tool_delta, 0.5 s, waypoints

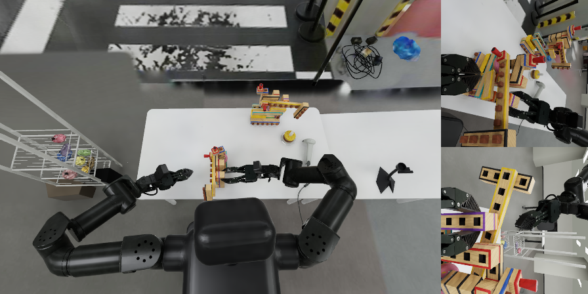R 6 1116 280, -97 25 -2, -2 1 100, 31. L -159 1075 287, 75 54 38, 45 0 -89, 0. Camera 1337, -1 93 37, 100 1 0

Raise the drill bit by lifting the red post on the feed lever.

R500500500500500500469 L473446626499552500500
